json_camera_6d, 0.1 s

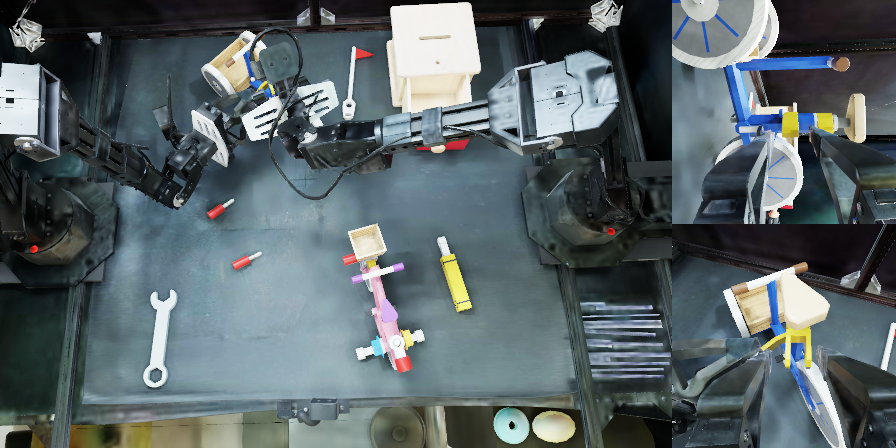R -102 -230 885, -34 -59 73, 91 -39 12, 37. L -150 -219 928, 53 -79 31, 3 -35 -94, 29. Camera 914, -1 -30 -95
{"right": {"position": [-0.102, -0.230, 0.885], "rotation": [-0.212, -0.706, -0.675, 0.914, -0.387, 0.118], "gripper": 0.037}, "left": {"position": [-0.150, -0.219, 0.928], "rotation": [-0.847, -0.504, 0.167, 0.027, -0.354, -0.935], "gripper": 0.029}}

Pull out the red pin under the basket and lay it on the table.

{"right": {"position": [-0.092, -0.215, 0.867], "rotation": [-0.226, -0.707, -0.670, 0.908, -0.402, 0.119], "gripper": 0.032}, "left": {"position": [-0.163, -0.201, 0.915], "rotation": [-0.843, -0.512, 0.169, 0.028, -0.355, -0.934], "gripper": 0.030}}
